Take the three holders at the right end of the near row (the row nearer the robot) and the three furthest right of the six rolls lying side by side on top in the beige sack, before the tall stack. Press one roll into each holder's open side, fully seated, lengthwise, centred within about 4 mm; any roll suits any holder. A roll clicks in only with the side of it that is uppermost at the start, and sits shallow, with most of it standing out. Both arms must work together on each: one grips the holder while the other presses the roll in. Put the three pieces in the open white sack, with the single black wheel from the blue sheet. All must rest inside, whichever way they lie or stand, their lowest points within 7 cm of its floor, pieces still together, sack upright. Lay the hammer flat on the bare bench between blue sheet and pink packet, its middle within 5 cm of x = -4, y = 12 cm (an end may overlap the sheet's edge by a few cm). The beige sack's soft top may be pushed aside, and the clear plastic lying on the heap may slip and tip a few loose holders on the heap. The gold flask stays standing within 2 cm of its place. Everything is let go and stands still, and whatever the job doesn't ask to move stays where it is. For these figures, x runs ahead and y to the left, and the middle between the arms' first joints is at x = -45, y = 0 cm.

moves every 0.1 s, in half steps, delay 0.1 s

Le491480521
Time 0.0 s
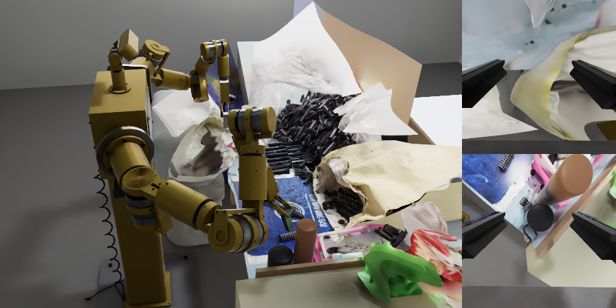C535 R531747508531595503572479434091e508702457 L494800740501600497511497401091e463752778

R501500504 Le483458542
R501500504 L499500506e480448548
L499498510e478444546
R501500504 L499498508e479442542
R501500504 L499498510e479438540
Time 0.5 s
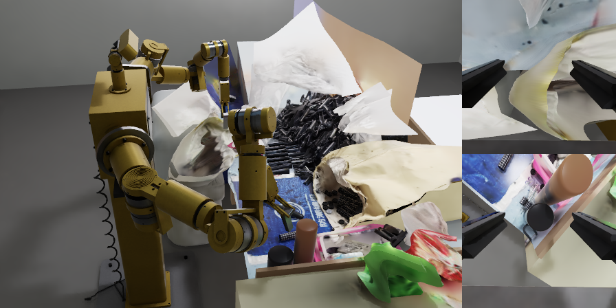C535 R531747508531595503572479434091e508702457 L494800739501600496510496401091e460743786

L497498508e477430541
L498500504e475422541
L498502504e478436532
L496502503
L493504495
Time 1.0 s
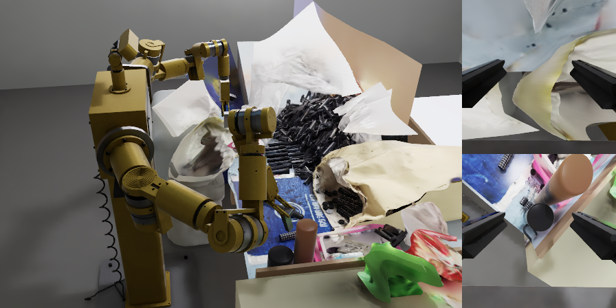C535 R531747508531595504572479434091e508702457 L495799741502600498511498401091e457733791

L493506495
L496504498
L498504500
hold
hold
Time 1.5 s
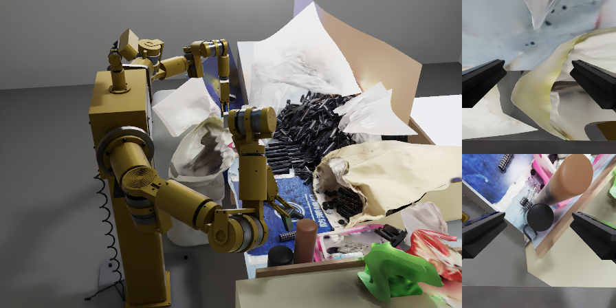C535 R531747508531595504573479434091e508701457 L494800741501600497511497401091e456730793

R503498508502508498500 L503490494
R506498517502518496500 L509480489499500496500
R512496534507534493500 L523456475499498490500
R518492551509548489500e517460544 L532436466498498488500
R519490559509554489500e519450561 L548426441498502484490
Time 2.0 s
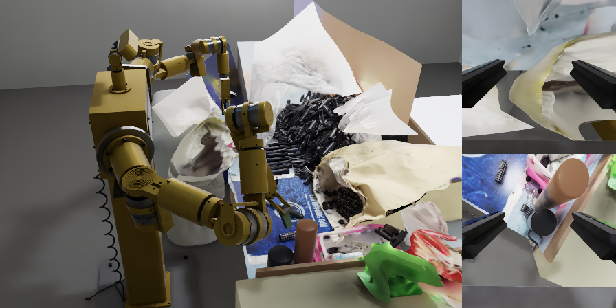C535 R533747513535594501556480420091e511700463 L497794738505600496513496401091e460728790

R521484557510556487500 L553426428498500484490e576478441
R520486563510554487500 L552446408500502486469e584480422
R518490565510556487500 L550464391501502490476
R516492564510554487500e508452586 L548474387503502492460
R516492564509554489500e498446582 L551476383505504491473
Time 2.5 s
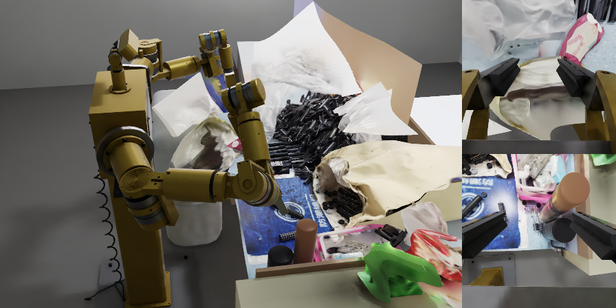C535 R539744528542590488501487401091e517691484 L509780716516599497514494401052e478721773

R521490555508550487500 L547484383505504493462
R521496557507546489500 L545488383503502492478
R521504555505538489492 L543500384505502495480
R526510554503530488492e490476567 L541512384504502497493
R545530560498518484473e490484565 L538524386
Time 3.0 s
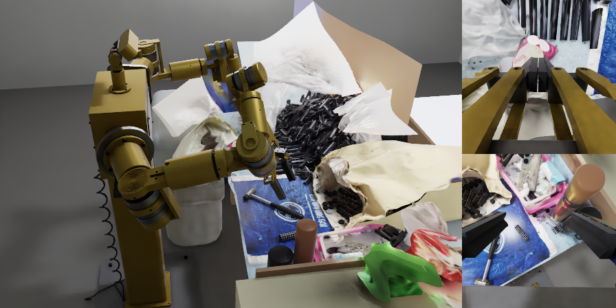C535 R545743543545586476456497410087e517684505 L522777687523597500513497401000e492715746

R565542564493508477478 L538530386504502499500
R572560569489496476460 L533528399
R578570568487488478473 L527524415504502500500
R578576566487484478460 L520516440
R579578564487482476475 L511510461
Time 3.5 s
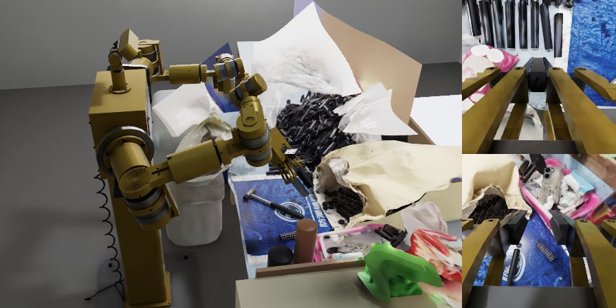C535 R567758562564571471456502410025e517691522 L532784660523597502512500401000e495713721

R579582558489472476477 L506504483
R576586552491464477491 L500502496
R577590542493460477500
R580596538493454477500
R569586529494458481500
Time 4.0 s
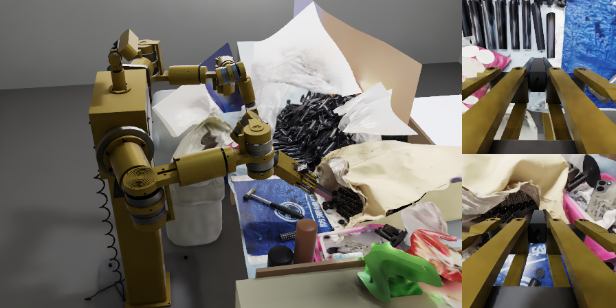C535 R588776577584553490487503401000e519704524 L532785658523597503512500401000e495713717

R560580520494464483500
R541554509496476487500
R524538499497486494500e503532472
R512518499498494498500
R503510492
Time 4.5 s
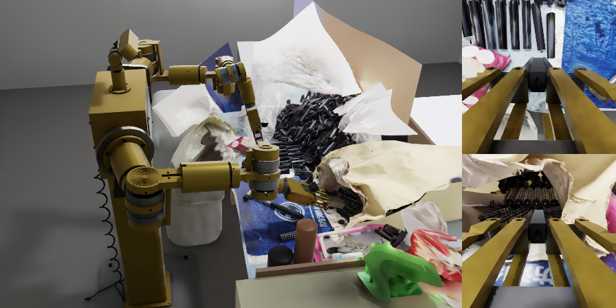C535 R600790583590542511512500401000e522715515 L533785658523597503512500401000e495713717

hold
hold
R512498503 L513506496
R526498505500500498500 L523512493500498500500
R555498511501500492500 L546528486
R580498518501500490500 L569542476
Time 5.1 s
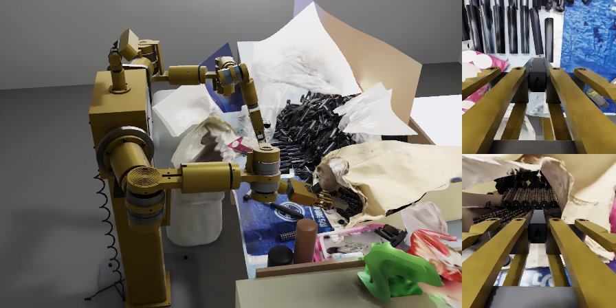C535 R605790583591540511512500401000e522716515 L537786657524597502512500401000e494713715

R590502519501502492500 L569548480502496500500
R600502520501502492500 L563552482
R591506511 L537542493
R577510510 L516534498
R554506507e491524521 L506518501
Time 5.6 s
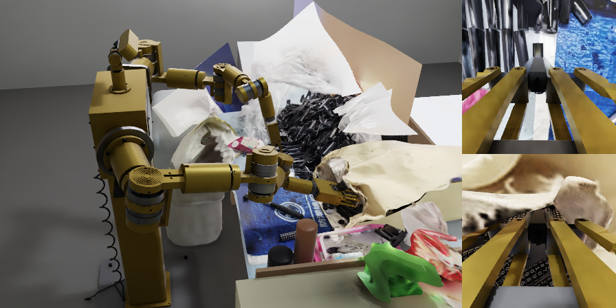C535 R632790588593534511512499401000e520723522 L552798653524597503513500401000e493716705

R534506504e492520515 L500506500
R514508498
hold
hold
hold
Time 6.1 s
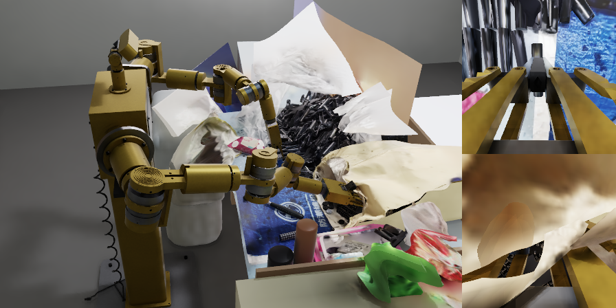C535 R636791588593534510511500401000e518726526 L552799653524597504514500401000e492717704

R502502500
R500504500
R498504500
R500506500
R502504500
R500504502
R500504500
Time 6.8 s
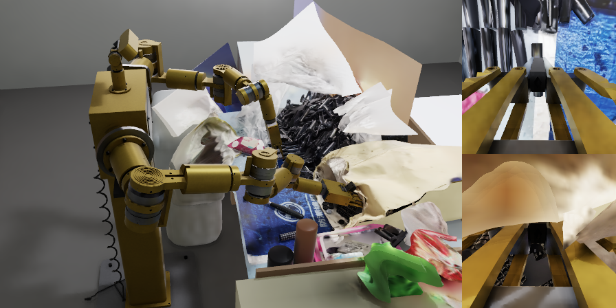C535 R636792588593534510511499401000e518727526 L552799653524597504514500401000e492717704

R500506500
R500506500
R500504500
R500504500
R500500500
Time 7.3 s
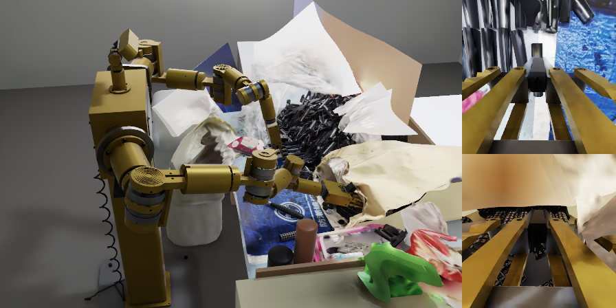C535 R636793588593534511512499401000e518727526 L552799653524597504514500401000e492717704

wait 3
L500502500
L500504500
L500504500
L500504500
hold
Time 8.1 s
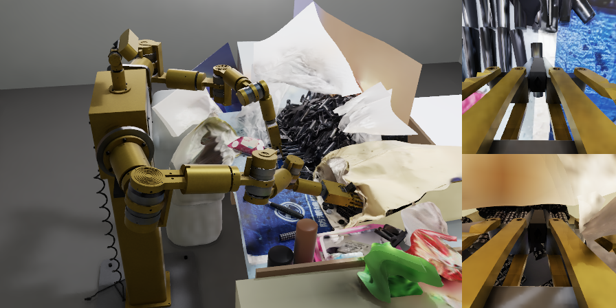C535 R636793588593534511512499401000e518727526 L552800653524597504513500401000e492717704

L500504500
L500506500
L500506500
L500504502
L500500500
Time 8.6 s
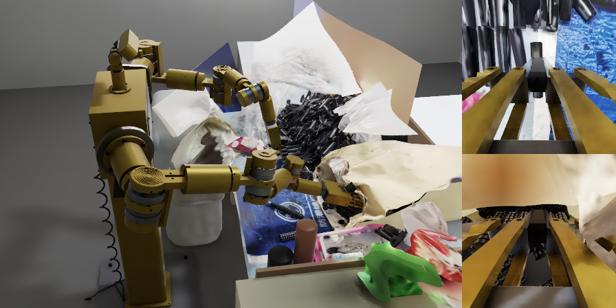C535 R636793588593534511512499401000e518727526 L552801653524597504513500401000e492718704

hold
L498498500
hold
R490502499 L499500488
R482502498 L499502476
R474500497 L496502471
R472500495 L494500471
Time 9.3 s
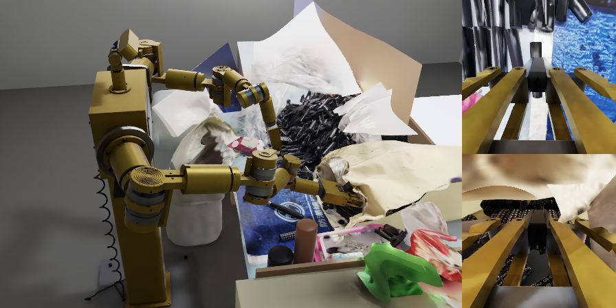C535 R632793589593534511512500401000e518727525 L552801650524597504514501401000e492717701

R474502497 L495492479
R476502497 L495484491
R482490498500500500514 L494476501500500500517
R488478499500500500505 L491470505500500500517
R462484495501500492519 L491474507498500500530
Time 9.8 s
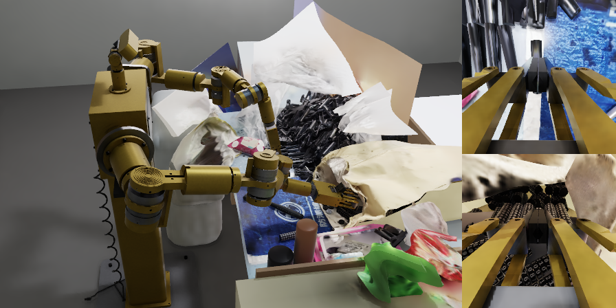C535 R627793588593535511512500401004e519726522 L551798647524597504513501401008e491716698

R435490492502498484514 L495480507498498498518e507480521
R420510496502496484524 L497490506500498500511e502482512
R422520494502498484515 L503494504
R444524499499498490509
R464524500
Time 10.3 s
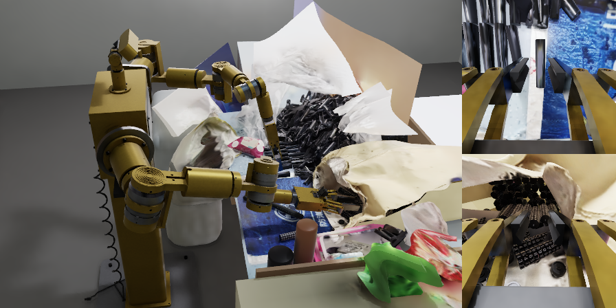C535 R610792585597521511512500401031e519730520 L549794648524597504514500401031e492712701

R484514500
R496504501e496512498
Re499510496
hold
hold
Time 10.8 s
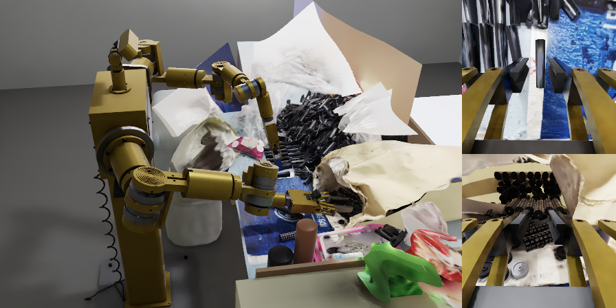C535 R608793586597521512512500401031e518733520 L549794648524597504514500401031e492712701

hold
R510504503 L498512498
R522508505 L499524496
R539514507 L498532498
R553520509 L498538498
R546516506 L498534500
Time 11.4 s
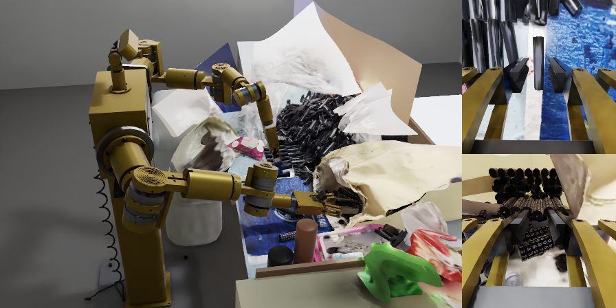C535 R615796586597521512512500401031e518735521 L549799647524597503514500401031e492715701

R538510503 L498530502
R530506504 L500516502500498500469
R526504501 L500506500500498500469
R514504502500500500470 L500500500500500500481
R504500500500500498470 L500500500500500500484
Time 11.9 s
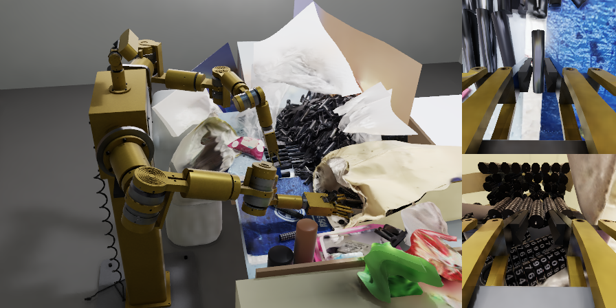C535 R624798587597521512512500401020e516737524 L549803647524597503514500401018e491717701

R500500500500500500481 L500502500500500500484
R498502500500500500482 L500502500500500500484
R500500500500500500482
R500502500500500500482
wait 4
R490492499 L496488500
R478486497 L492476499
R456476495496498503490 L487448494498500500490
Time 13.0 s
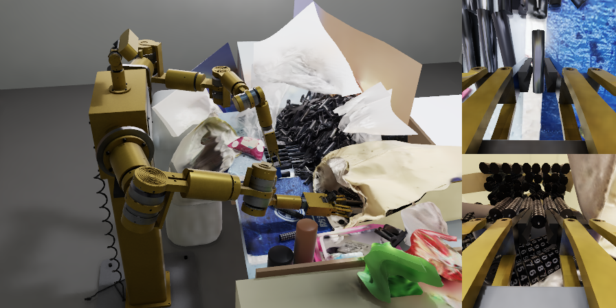C535 R622797588597520512512500401019e517736524 L549802647524597504514500401018e492717702

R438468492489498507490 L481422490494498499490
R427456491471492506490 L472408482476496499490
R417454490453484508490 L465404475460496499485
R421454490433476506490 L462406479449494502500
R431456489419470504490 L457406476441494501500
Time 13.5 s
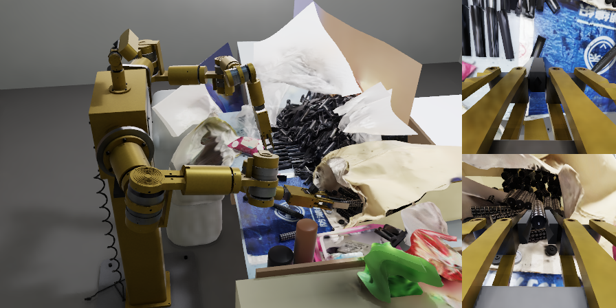C535 R602790585594531512521471407019e520723519 L540781642524596484517480404000e494711715

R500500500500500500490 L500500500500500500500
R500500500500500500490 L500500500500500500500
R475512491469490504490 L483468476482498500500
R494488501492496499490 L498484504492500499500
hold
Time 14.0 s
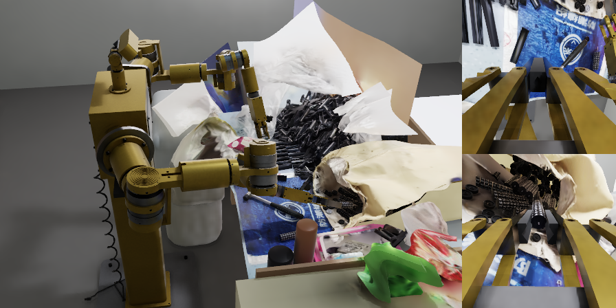C535 R596789582592537511530449419019e521714519 L536773638523592467519463409000e495713728

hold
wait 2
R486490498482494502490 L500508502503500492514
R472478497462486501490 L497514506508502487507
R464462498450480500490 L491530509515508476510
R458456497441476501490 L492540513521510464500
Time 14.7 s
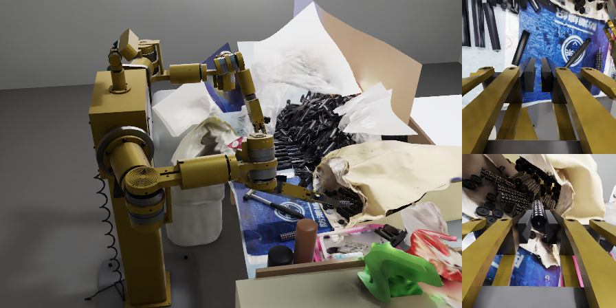C535 R592786581591540510535435433019e520708521 L536775639531591471514465407008e495714727

R444458493423468501490 L486548516523512463511
R433466488407462501490 L486548516523510463510
R431482489407458503490 L488546515521510460514
R431488489407454503490e471448537 L484550512523512461510
R433502486409452503490e476464533 L482550512523512465514
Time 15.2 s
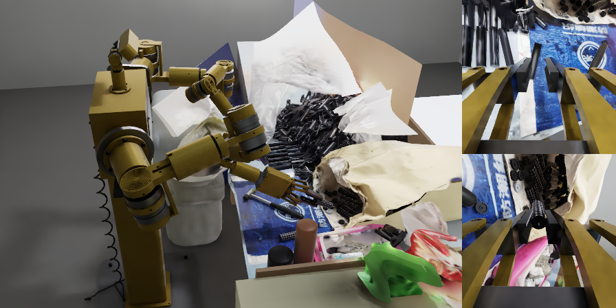C535 R575781577587549504548413515019e514689530 L535786644561578485498483402023e494722723

R433518488413452505490 L485546510523512463510e484572452
R434522484410450507490 L485540510518508472510e482570464
R433524486410450507490 L481536506512504485505
R441520489423454505490e483508538 L492516501505502493500
R447520491433460504490e494524530 L496506500
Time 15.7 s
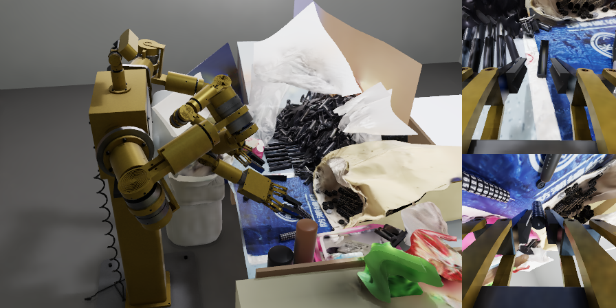C535 R556785572584555498520472594020e507683542 L533795647579561491488501401036e491735714

R451532488453474506490 Le493524505
R456536497469482504490 Le491530505
R462540499484490502490e507560525 L496506500
R465544504494496501490e516578514 L498504500
R466548500
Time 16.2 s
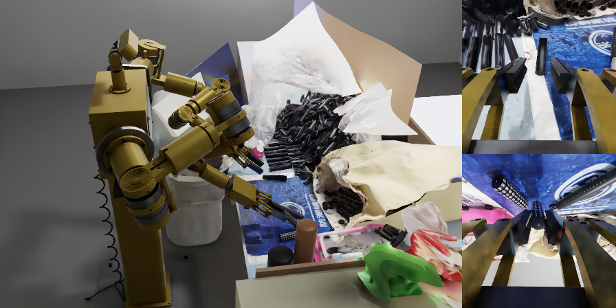C535 R547793571583556496507498600020e506691548 L532795646579561490488500401036e490739714

R470542500 Le489530505
R480534502e510562503 Le489534505
R488528501e515564492 L496506500
R489524495502502502514
R494510497500502502505
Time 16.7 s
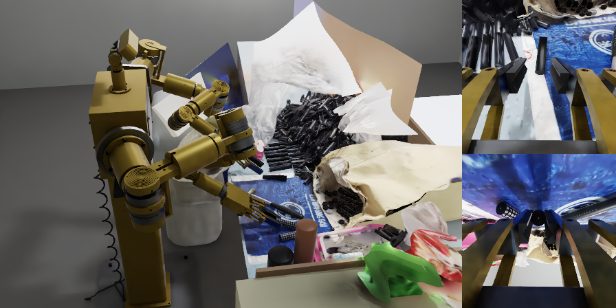C535 R542800572583556496506499600019e509704548 L532795646578561490488500401036e489742714

R492492499499500510513 Le489530505
R490476501502500516509e526474449 Le487534504
R502466498504502531507e543446398 L496506501
R509474495505504545500
R531470492505506555500
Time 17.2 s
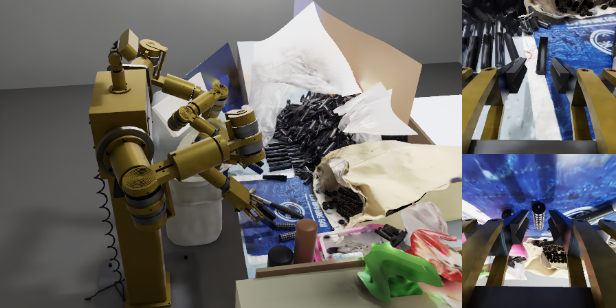C535 R538799571566575496504501600031e515698532 L532795646578561491488500401036e488746715

R543476493508506565500
R548478490509510556500 Le486530502
R539484491508510551500 Le486532502
R523492495504506537500 L498506500
R514498498503506523500
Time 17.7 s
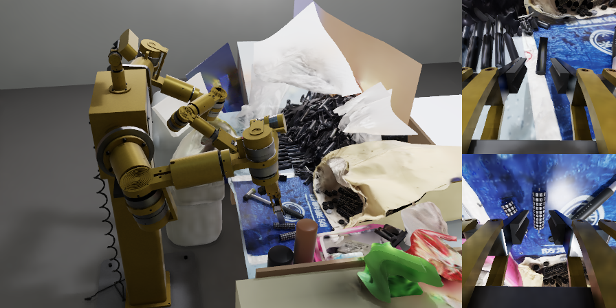C535 R547795570522598498507500600031e520694506 L532795647579561491488500401036e486749715

R504500499501502510500
Le490518501
Le492516501
hold
hold
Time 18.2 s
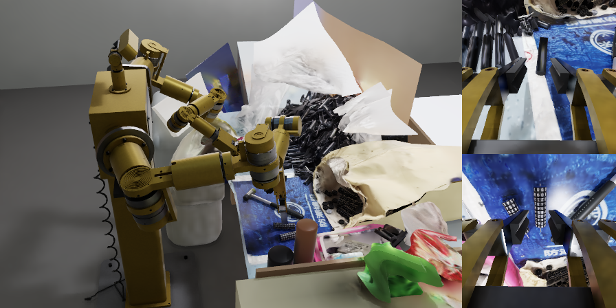C535 R547795570518598499507500600031e520695506 L532795646579561491488500401036e486751715

hold
R502512502 L510506497501502494500
R503522504500498500500 L519512494500502486500
R502530502 L531526496499502478500
R502536502 L537536495497502473500e477546521
R502532500 L526534503500500486500e480538518
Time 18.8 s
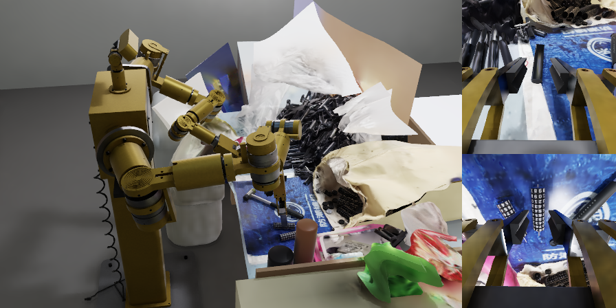C535 R547799571517598499507500600031e521698506 L538797644586550488486499401036e484754716

R500526500 L511534505
R500514500500498500469 L506516503500500500464
R498506500500498500469 L502504502500500500464
R500500498500500500481 L500500502500500500476
R500500498500500500481 L502500500500500500483
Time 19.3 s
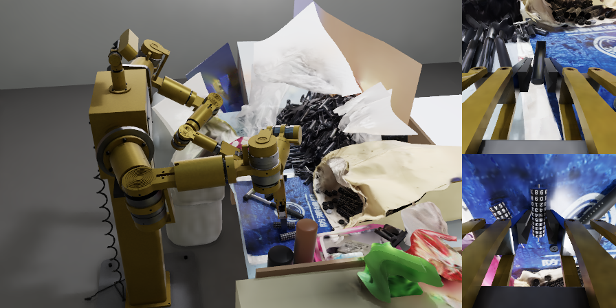C535 R547803572517598499506500600021e521700506 L540802644588547488486500401018e482758718

R500500500500500500481 L502500500500500500483
L500500502500500500483
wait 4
L502488500
L504474499
L508464497520510498490
L512458498539518497490
L515458496547522494490e523454479
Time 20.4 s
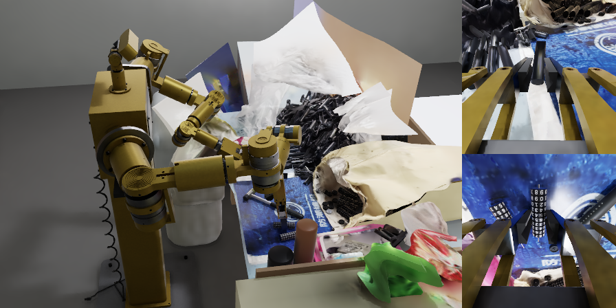C535 R547803572518598499506500600021e521700506 L541798645587548489482511402018e484754718

L513468494553526494490e519458478
L511474493565532496490
L515470496575536493490
L519468496582540492490
L519470494588542493490
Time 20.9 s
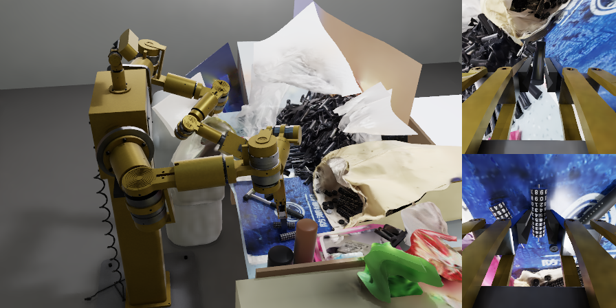C535 R547803572518598499506500600021e521700506 L544792645586550494458565437018e490738711

L519472496588542493490e509422461
L517474494585544494490e502430464
L515482496587544499490
L516484498589542499490
L516486498587542501490
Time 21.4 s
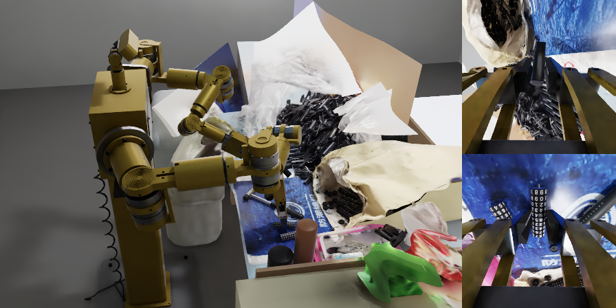C535 R547803572518598499506500600021e521700506 L548788645586551502452580537017e491717700

L514490500586542503490
L516492500582540502500e484462464
L514494498580540502500e484478466
L500500500500500500500
L500500500500500500500
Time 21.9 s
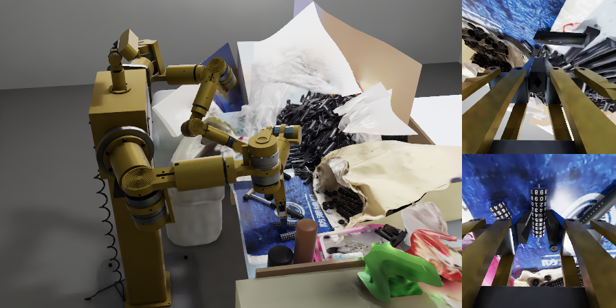C535 R547803572518598499506500600021e521700506 L551788645586550507470540587000e488706692

L501510506526512503500
L504496499506504499500
hold
hold
hold
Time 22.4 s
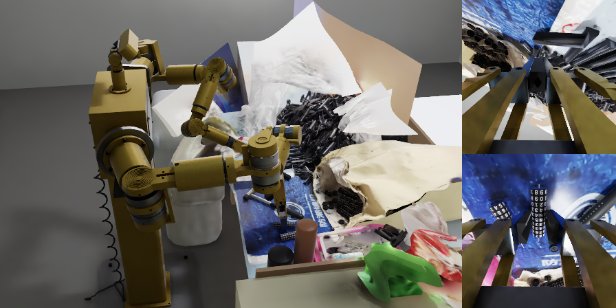C535 R547803572518598499506500600021e521700506 L551788645586550508472534590000e489706692

hold
L500498500494496503500
L500498500487490504500
L500498498470480510500
L500498496458474517500e517512544
L504496499443464523500e522516563
L504500500432454526500
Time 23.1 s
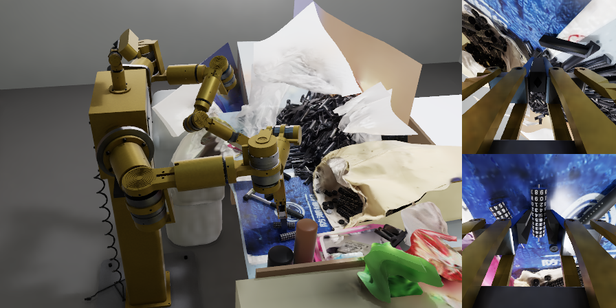C535 R547803572518598499506500600021e521700506 L551787644578562506451555567000e491707700

L506498501430450528500
L508498499432450526500
L510500501440446525500
L510506501446442528500
L515510496452432528500
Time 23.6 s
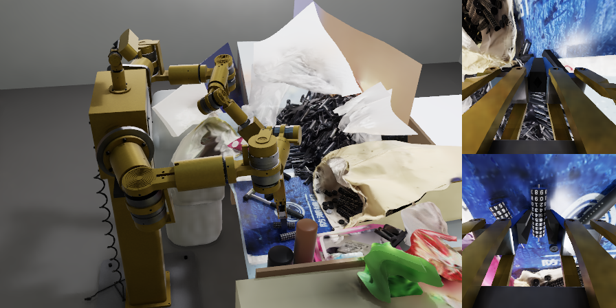C535 R547803572518598499506500600021e521700506 L552787643561579497421561503000e494711712

L517514496458422533500
L517514494470428531500
L513514490478436528500
L509516489483452520500
L509518493488466513500
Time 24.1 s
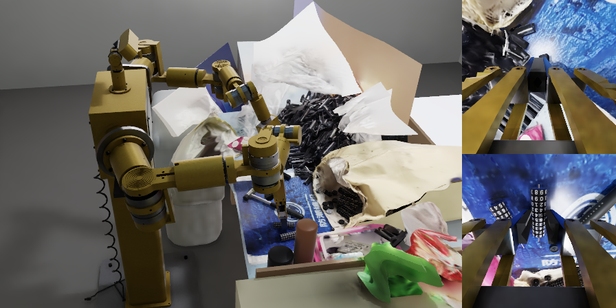C535 R547803572518598499506500600021e521700506 L557792644537593503430530436000e492712701

L501524494495484507500
L500524498
L498516498
L498506500
hold
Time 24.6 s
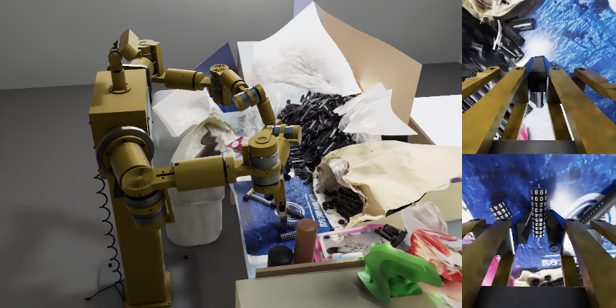C535 R547803572518598499506500600021e521700506 L557796642532595503436524427000e490714696

hold
L500502500
L500504500
L500506500
L500504500
L500504500
L500504500
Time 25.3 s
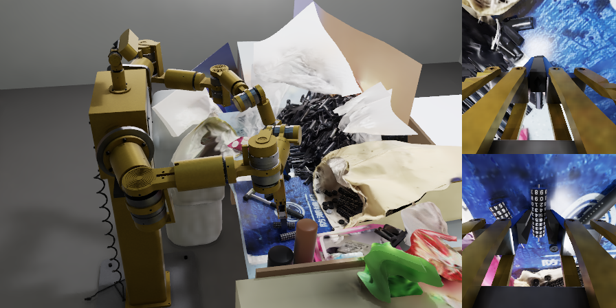C535 R547803572517598499506500600021e521700506 L557797642532595503436524427000e490714696

L500506500
L500504500
L500504500
L500506500e502490502
L500506500e502490502
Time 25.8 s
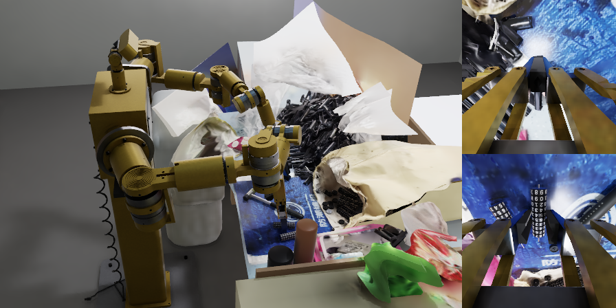C535 R547803572517598499506500600021e521700506 L556798642532595503436524427000e490714696

L503500504
L500502500
L500504500
L500506500
L500504500
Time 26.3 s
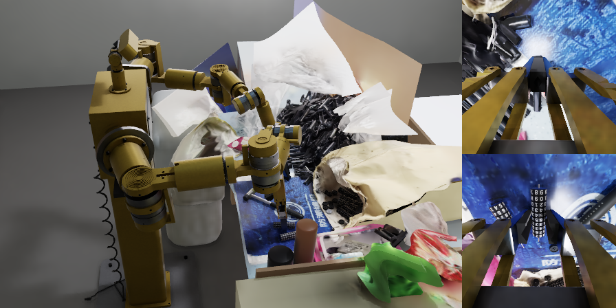C535 R547803572517598499506500600021e521700506 L556799642532595503436524427000e490714696

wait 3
L500498500
L500496500
hold
L496498498
L495500493
L493502491
L493502491
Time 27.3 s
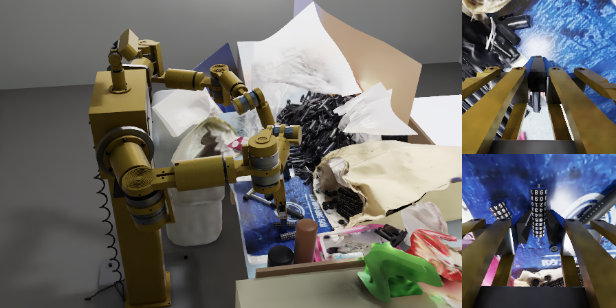C535 R547803572517598499506500600021e521700506 L556799642533594503436524427000e490714696

L497500496
L497502496
L495504495
L495504493
L497502494
